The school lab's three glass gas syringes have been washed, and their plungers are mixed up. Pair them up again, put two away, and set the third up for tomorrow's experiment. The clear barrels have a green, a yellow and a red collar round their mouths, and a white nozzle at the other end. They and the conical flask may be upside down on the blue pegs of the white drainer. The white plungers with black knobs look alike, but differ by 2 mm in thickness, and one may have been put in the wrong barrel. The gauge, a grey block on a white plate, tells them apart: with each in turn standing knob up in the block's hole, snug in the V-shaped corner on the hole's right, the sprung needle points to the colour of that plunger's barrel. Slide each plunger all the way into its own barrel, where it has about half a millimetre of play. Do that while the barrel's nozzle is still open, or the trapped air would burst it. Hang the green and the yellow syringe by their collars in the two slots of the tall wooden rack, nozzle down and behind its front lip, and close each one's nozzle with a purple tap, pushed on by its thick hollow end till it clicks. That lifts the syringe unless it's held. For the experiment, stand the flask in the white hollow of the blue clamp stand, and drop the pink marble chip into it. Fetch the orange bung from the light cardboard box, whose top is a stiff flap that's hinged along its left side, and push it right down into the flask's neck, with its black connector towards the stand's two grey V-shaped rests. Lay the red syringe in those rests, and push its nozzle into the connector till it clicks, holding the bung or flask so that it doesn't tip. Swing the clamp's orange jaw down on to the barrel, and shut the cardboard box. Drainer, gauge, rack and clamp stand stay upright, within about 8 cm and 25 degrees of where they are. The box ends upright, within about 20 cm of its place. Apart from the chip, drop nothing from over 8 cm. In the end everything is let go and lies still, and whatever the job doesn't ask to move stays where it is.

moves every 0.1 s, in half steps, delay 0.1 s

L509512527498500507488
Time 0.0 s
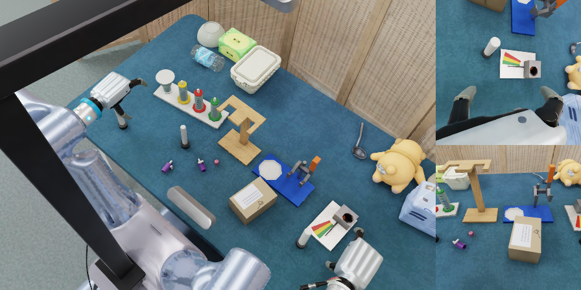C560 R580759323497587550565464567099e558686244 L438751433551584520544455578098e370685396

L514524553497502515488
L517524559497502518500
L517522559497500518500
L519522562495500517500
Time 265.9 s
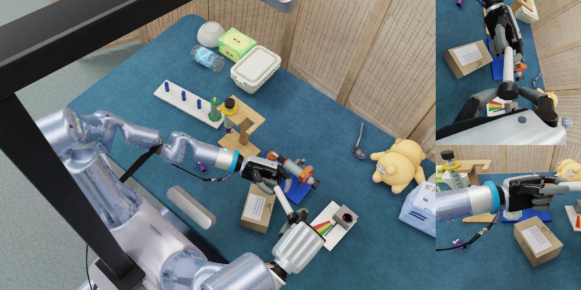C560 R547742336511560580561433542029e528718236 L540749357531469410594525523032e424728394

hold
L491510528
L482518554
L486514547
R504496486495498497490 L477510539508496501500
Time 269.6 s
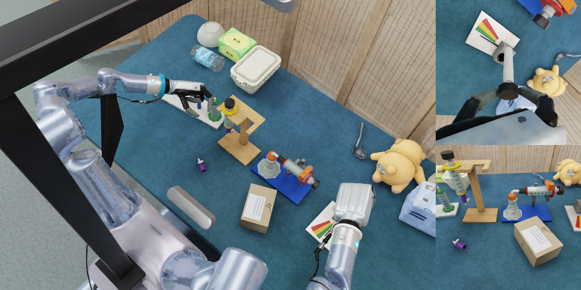C560 R588751349537590520512474596029e563679252 L488767435549546426581506558032e393709405

R538508521480496491490 L500494577519496508500
R526504513487496493490 L501494548512498506500
R518506509487496493490 L505494545512498506500
R518510506485496491490 L506498552515498506500
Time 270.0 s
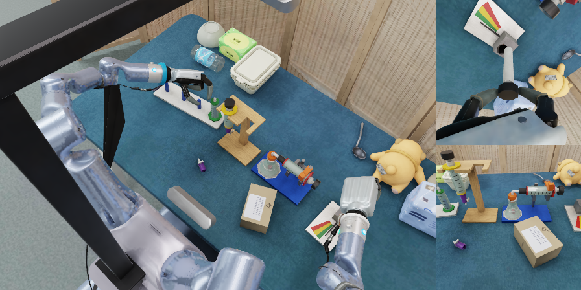C560 R593752352542590511508485599029e565676257 L488767446548555432580504560032e397707408

R515510506487496493490 L506496555515498506500
R513510503488498494490 L504498540512498506500
R511508504489498496490 L505496532511500504500
R508504501493498498490 L502496522
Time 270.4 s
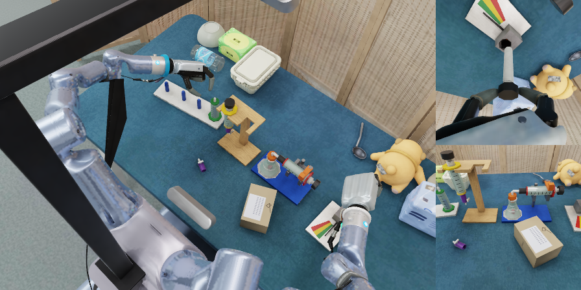C560 R596754354546588504505493600029e567674262 L489768456546564438579502561032e402706411

R506510498 L508500509504500502500
R503516497496500498490 L509506505505500503500
R500518500495500497490e504502515 L511508504507498502500
R501514502496498498490 L510508502507498502500
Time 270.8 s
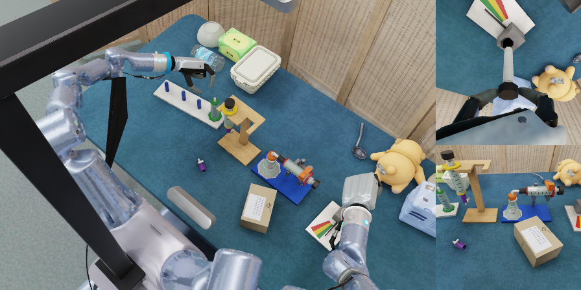C560 R597757354548588501504497600029e567674263 L490768458545567441579501561032e404706411

R503512500 L508508504
R502514499496500498490 L507506505504500502500
R499516498494500499490 L508506504505500503500
R500508500 L505502503
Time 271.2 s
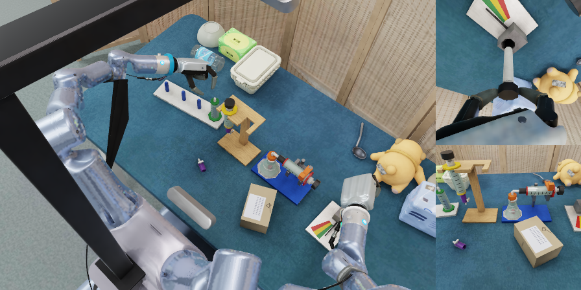C560 R597759354549587499503499600029e568675265 L491770458544570444579500562032e404707411

hold
hold
hold
R502512499 L511514488502500499516
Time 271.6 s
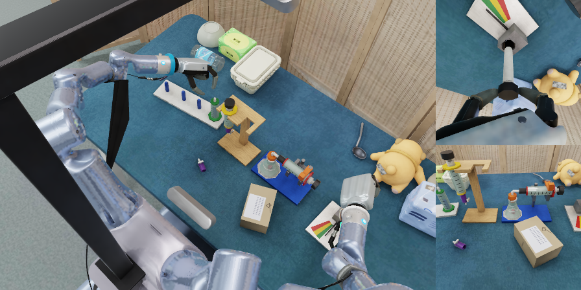C560 R597760354549587499503500600029e568675266 L492770459544571445578500562032e404707411

R502520499500500503490 L521528478502500499516
R499524498 L523532471499500498509
R499522498 L518526478
R497516500 L511518486
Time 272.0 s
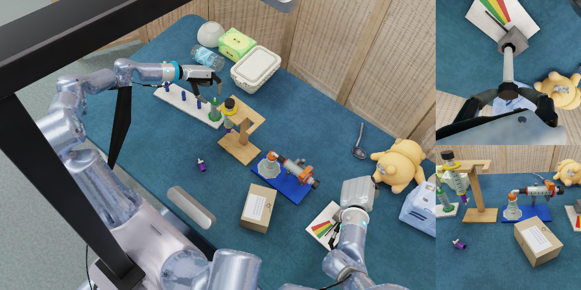C560 R597763354548588499503500600029e568678266 L495776455544571445579499562044e406711409

R500518500 L507510492
R502520499 L505508496
R500520497 L505506496
R500516500 L503504497
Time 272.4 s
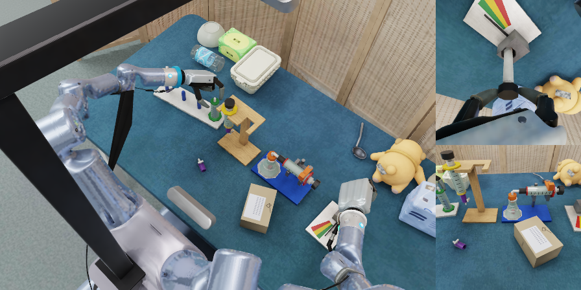C560 R597767354548588499503500600029e568681266 L497778452544571445579499562044e406713408

R500512500 L503502497
R499512498
R499512498
R500514500
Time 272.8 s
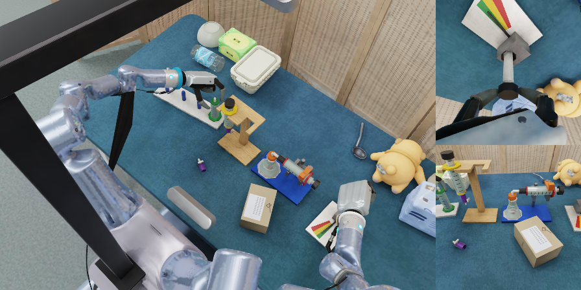C560 R597770354548588499503500600029e568683267 L497779452544571445579499562044e407713407

R500510500
R500504500
R500502500
hold
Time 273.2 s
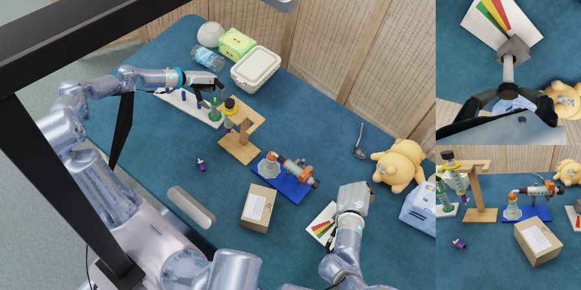C560 R597771354548588499503500600029e568685267 L497779452544571445579499562044e407713407

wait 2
R499500498500500500523
R499500498500500500523
R500500497500500500515
R500500500500500500505
hold
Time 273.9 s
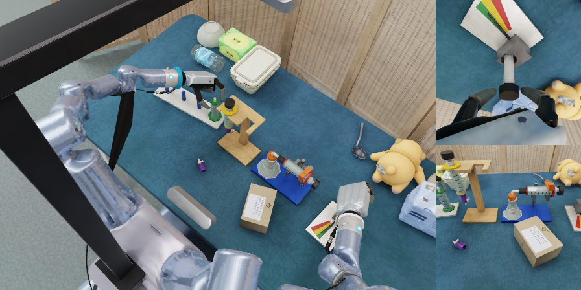C560 R597771354548588499503500600039e568685267 L497779452544571445579499562044e407713407

hold
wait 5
R500500500500500500460 L500500500500500500460
R500500500500500500460 L500500500500500500460
R500500500500500500477 L500500500500500500477
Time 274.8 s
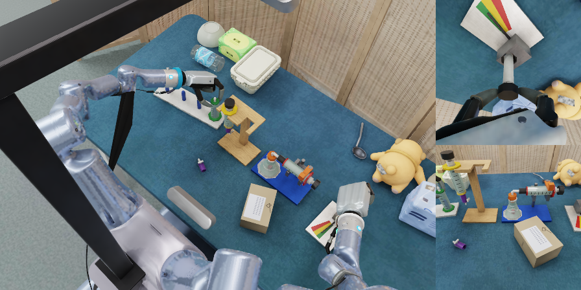C560 R597771354548588499503500600029e568685267 L497779452544571445579499562029e407713407

R500500500500500500477 L500500500498500501476
R500500500500500500477 L500500500498500501476
hold
hold
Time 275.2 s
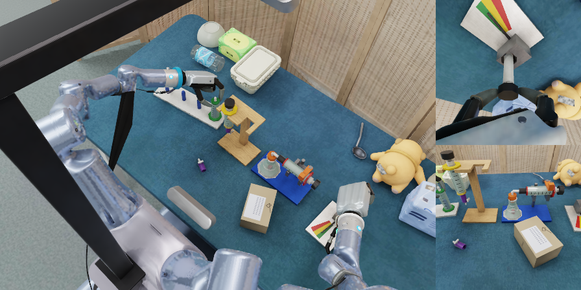C560 R597771354548588499503500600029e568684267 L497779452544571445578499562030e406713408

hold
R500472500 L500470500
R500446500 L500442500
R500434500507500502490 L498428504502500499490
R496438498514502504490 L495432504499498498490
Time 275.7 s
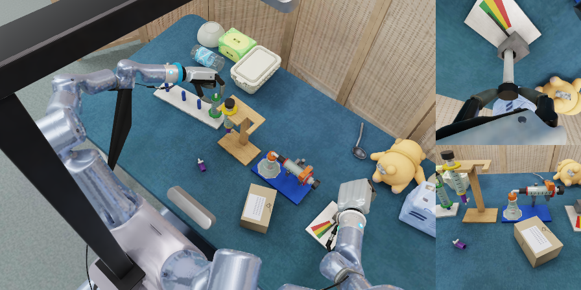C560 R596765354547588499503499600029e568680265 L498771451544570444579500562030e402708409

R477450490524504504490 L486452496483494495490
R462458487533504506490 L480472485471490493490
R452472482538504508490 L476484473467490491490
R452476479539504507490 L478482464467490491490
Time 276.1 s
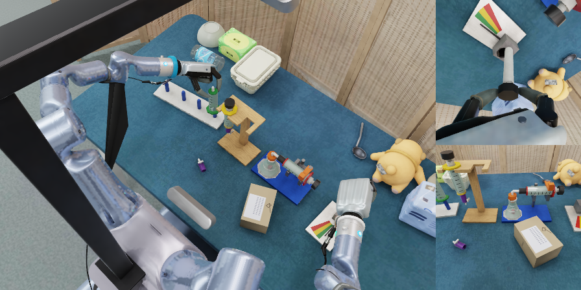C560 R590755352543589515505480598029e565680257 L495763449550560437576506565030e396702411

R454482478539502510490 L479484455467490491490
R457488476538500508490 L481484451467492491490
R466490471536500507490 L483486447464492491490
R468490470536500507490 L486486442466492489490
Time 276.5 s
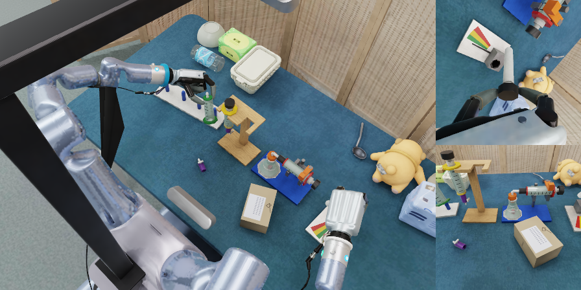C560 R581751347537584539509454589029e559691248 L491760439557539428572518567030e390700408

R471486464538498505490 L492488437466492489490
R470482460538496508490 L498488437464492491490
R471476454536496507490 L507488435464494491490
R468470451536496507490 L511486434464494491490
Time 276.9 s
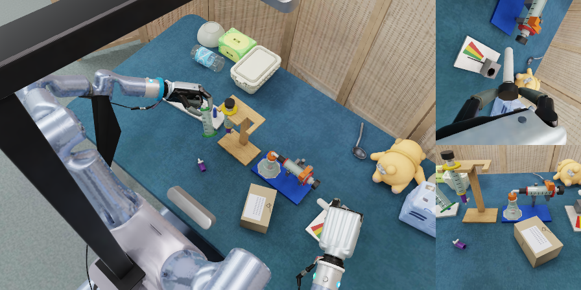C560 R575748340531572562511433573029e553702245 L490757426563515424570530564030e384701404

R465466451536494507490 L521486434464496491490
R461462452535494508490 L527488437465496492490
R475476469522496505490 L520492461478498495490
R474478477522496505490 L524492463478498495490
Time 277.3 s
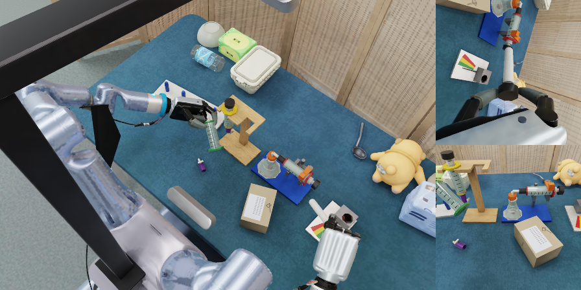C560 R569741330525557578512418556029e546709243 L494755413565494424571541558030e383703402

R466472474529494507490 L536490453471496493490
R471478480522496505490 L532490456477500493490
R478492502515498503490 L534490462478500495490
R478498518515496506490 L544490456473498496490
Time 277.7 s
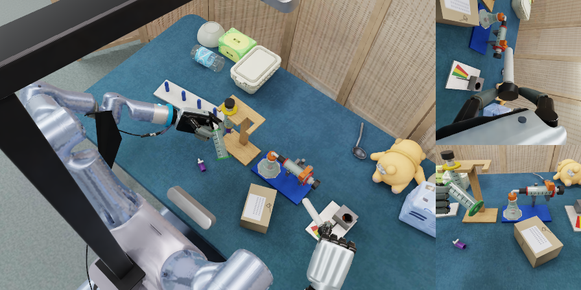C560 R564737327521545587514411542029e543714243 L500754405566479428571548551030e385706402

R481500518514496504490 L539490456476500496490
R492498509506498501490 L541492462476500496490
R497498503e487506493 L550494460472498497490
Re486504489 L546492458475500495490
